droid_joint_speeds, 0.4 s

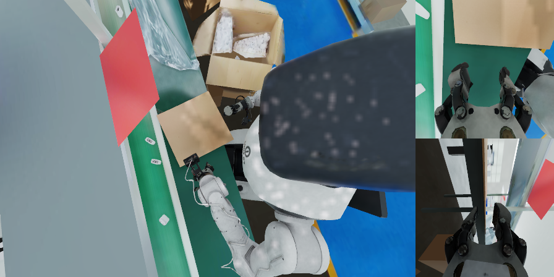R joints -118 -77 108 -60 -142 57 -71, 166 -285 5, 85 52 1, 0 -1 100, 33. L joints 73 -55 -45 -129 59 3 -80, 281 69 140, 26 -34 -91, -80 -60 0, 63. Camera 246 52 1007, 2 -16 -99, -100 -9 0

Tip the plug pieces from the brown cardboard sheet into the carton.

[-0.01, 0.00, 0.02, 0.01, 0.03, 0.00, -0.04, 0.72, 0.00, 0.00, 0.00, 0.00, 0.00, 0.00, 0.00, 0.47]
